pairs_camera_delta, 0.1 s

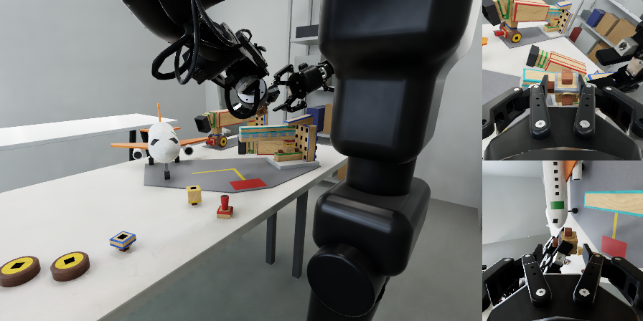R 93 -184 814, -86 48 -14, 42 84 35, 62. L 52 -155 808, 17 11 98, 91 -40 -11, 43. Camera 296, 0 -96 -29

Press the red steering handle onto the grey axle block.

R: position x=-1 y=+1 z=+0 rotation rx=-0.1 ry=+0.1 rz=+0.0 grip=+1 | L: position x=+0 y=+0 z=+0 rotation rx=+0.1 ry=-0.1 rz=+0.0 grip=-43
